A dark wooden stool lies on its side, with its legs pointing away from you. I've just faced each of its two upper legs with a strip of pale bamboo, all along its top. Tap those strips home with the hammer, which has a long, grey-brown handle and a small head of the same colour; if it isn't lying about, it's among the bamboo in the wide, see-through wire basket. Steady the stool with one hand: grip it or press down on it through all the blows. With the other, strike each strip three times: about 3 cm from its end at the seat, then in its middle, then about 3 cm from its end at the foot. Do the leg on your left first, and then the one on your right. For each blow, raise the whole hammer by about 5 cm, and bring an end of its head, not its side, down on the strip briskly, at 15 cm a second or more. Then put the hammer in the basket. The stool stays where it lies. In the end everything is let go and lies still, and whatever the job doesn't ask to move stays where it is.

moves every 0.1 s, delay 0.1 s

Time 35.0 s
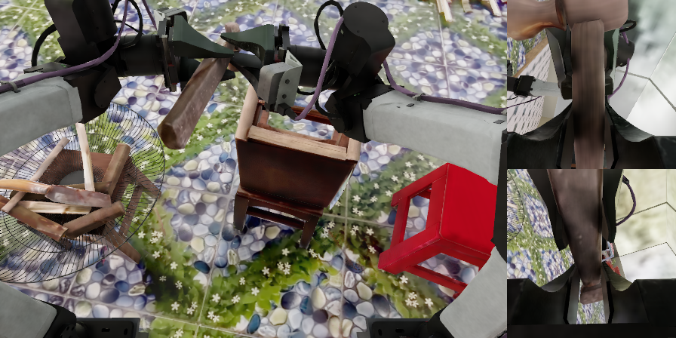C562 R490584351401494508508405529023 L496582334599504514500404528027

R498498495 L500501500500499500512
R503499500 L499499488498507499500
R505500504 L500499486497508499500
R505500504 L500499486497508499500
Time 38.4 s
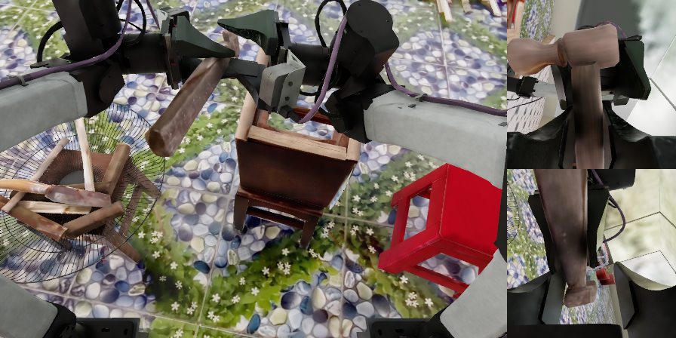C562 R489581349400491504509403524052 L497584336599504512501404529025

R499511503496501498500 L501498505501496500490
R500511504496501498500 L501498505501497500490
R507515503496501498500 L494493505500496500490
R513518502496501498500 L488487504500496500490
R527519500496500498507 L475489508500493502490
R542520499497500498507 L463490511500491504490
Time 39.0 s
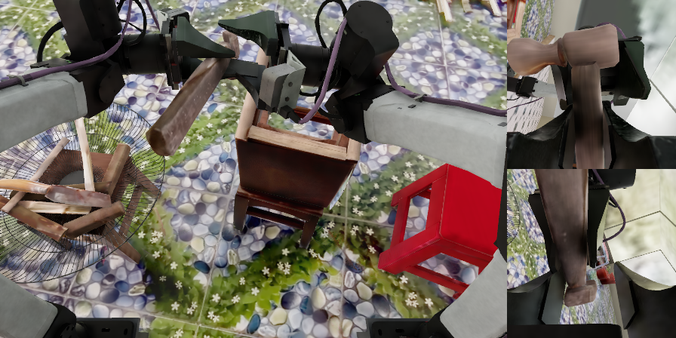C562 R491582349400492505509404525055 L496585337599506513501405532025

R551514496497499498511 L451498521500484508490
R551509490497496499507 L446502525502480512490
R541507486497494498508 L447509527503479518490
R534508485496493498505 L448515528503478522490
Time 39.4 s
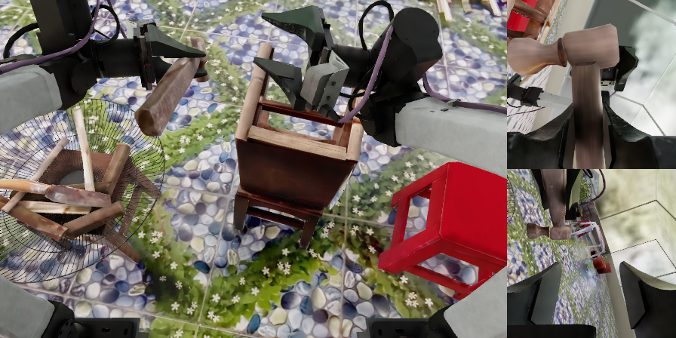C562 R508581351401490510512403523066 L480594346593519531505409540025

R523511486495493497500 L446524526502480526490
R516513487494493497500 L444534524500481529490
R508516489494494497500 L440541520497484531490
R504518491493495497500 L437547518495487533490
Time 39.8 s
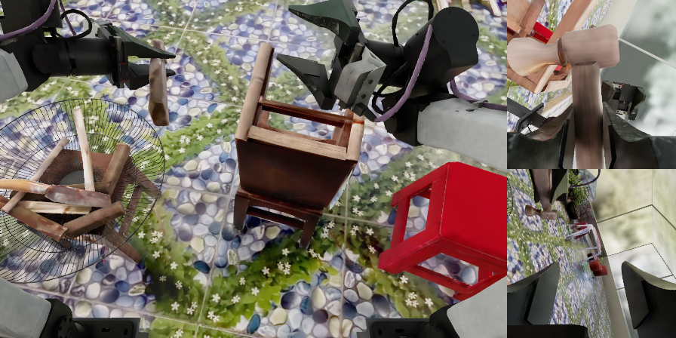C562 R514578350401490508512403521069 L463604355577542548521413544025

R502520492493495497500 L433550514493490534490
R502520493493496497500 L430549509491492534490
R502520494493496497500 L426543503491494534490
R502521495492497497500 L424538499490496534490
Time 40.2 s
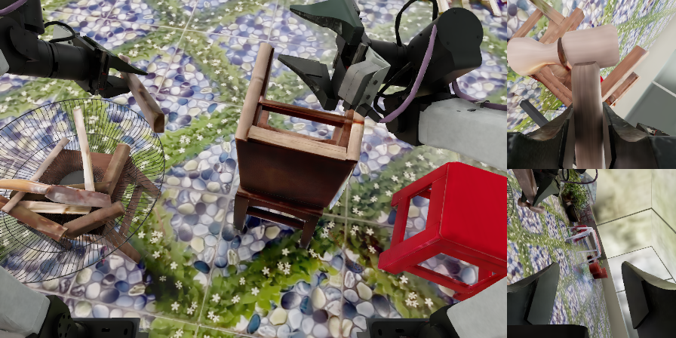C562 R514579349401490506511403522069 L442620360552569550542428555025

R501517496493497497500 L422534494489498533490
R501512498495498498500 L420532491488500533490
R500509499496499499500 L419530486486502532490
R500507501497500499500 L418529482484503531490
